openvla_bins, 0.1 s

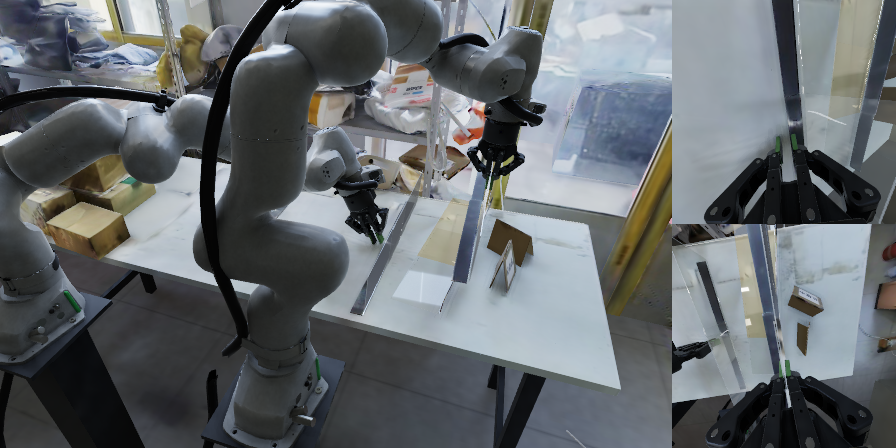R 368 -98 1049, 0 82 57, 93 20 -30, 4. L 117 42 1249, 41 82 39, 83 -17 -52, 18. Camera 775, 0 -82 -57

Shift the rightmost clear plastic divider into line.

128 128 128 128 128 128 0 121 113 121 128 128 128 53
